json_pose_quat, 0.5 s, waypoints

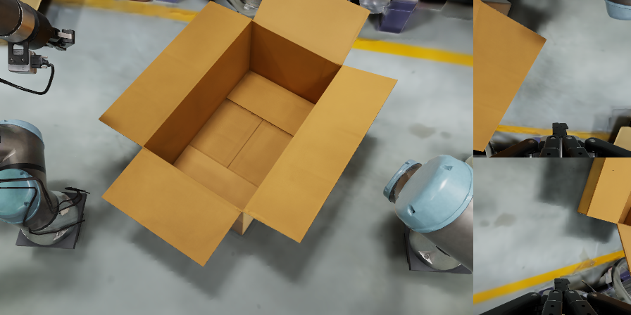R 408 -546 462, 40 22 -89, 23 92 33, 2. L 306 430 483, 47 2 -88, -2 100 1, 2. Camera -255 -1 1157, 41 2 -91, 6 -100 0
{"right": {"position": [0.408, -0.546, 0.462], "rotation": [0.185, 0.148, 0.961, 0.141], "gripper": 0.002}, "left": {"position": [0.306, 0.430, 0.483], "rotation": [0.242, -0.007, 0.970, 0.007], "gripper": 0.002}}

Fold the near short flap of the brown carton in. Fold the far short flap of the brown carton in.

{"right": {"position": [0.438, -0.495, 0.425], "rotation": [0.117, 0.316, 0.899, 0.279], "gripper": 0.000}, "left": {"position": [0.221, 0.246, 0.445], "rotation": [0.284, 0.028, 0.958, 0.024], "gripper": 0.000}}
